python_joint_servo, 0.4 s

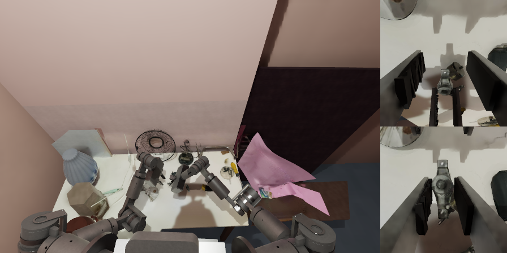R joints 144 -94 -124 -56 35 84 -29, 448 79 78, 10 49 -86, 98 -21 0, 21. L joints 45 111 -86 -74 2 119 -112, 462 144 85, -6 -30 -95, 98 -22 1, 40. Camera -86 -64 1299, 65 2 -76, 3 -100 -1
right.servo_j([2.521, -1.643, -2.161, -0.982, 0.619, 1.469, -0.503])
right.gripper.move(0.021)
left.servo_j([0.783, 1.938, -1.506, -1.293, 0.034, 2.074, -1.948])
left.gripper.move(0.040)

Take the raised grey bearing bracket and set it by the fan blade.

right.servo_j([2.539, -1.659, -2.163, -0.952, 0.619, 1.461, -0.505])
right.gripper.move(0.000)
left.servo_j([0.782, 1.939, -1.506, -1.291, 0.026, 2.071, -1.961])
